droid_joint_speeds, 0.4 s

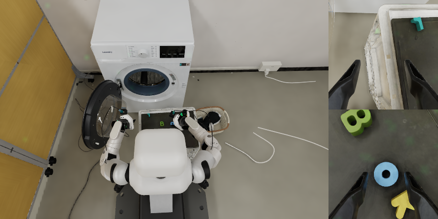R joints -38 -37 63 20 55 27 40, 350 -94 492, 27 53 -81, 89 -46 0, 35. L joints -17 32 -20 -4 -49 18 66, 344 171 563, 64 -25 -73, -10 -96 24, 40. Camera -132 -11 1608, 46 -2 -89, -3 -100 1

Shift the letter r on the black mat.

[-0.01, -0.08, -0.03, -0.08, 0.06, 0.01, 0.06, 0.16, 0.00, 0.00, 0.00, 0.00, 0.00, 0.00, 0.00, 0.03]
